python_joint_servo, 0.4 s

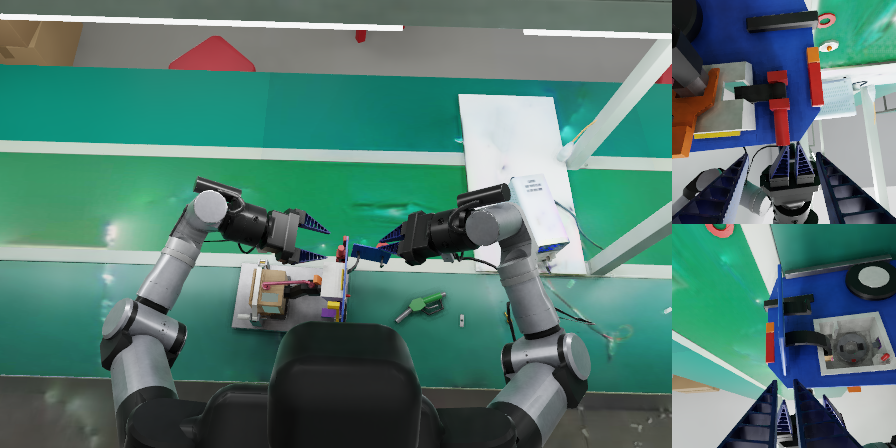R joints -43 -46 15 -88 -88 81 36, 435 -123 219, 11 63 -77, -98 18 0, 16. L joints -49 36 -24 -67 106 76 -7, 433 13 216, -4 -86 -51, 99 -8 6, 58. Camera 30 -11 1227, 41 0 -91, 3 -100 1
right.servo_j([-0.745, -0.811, 0.264, -1.537, -1.540, 1.420, 0.631])
right.gripper.move(0.016)
left.servo_j([-0.857, 0.627, -0.423, -1.162, 1.856, 1.330, -0.126])
left.gripper.move(0.058)

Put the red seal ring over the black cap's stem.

right.servo_j([-0.745, -0.819, 0.255, -1.542, -1.545, 1.425, 0.633])
left.servo_j([-0.918, 0.698, -0.413, -1.245, 1.812, 1.372, 0.020])
left.gripper.move(0.072)
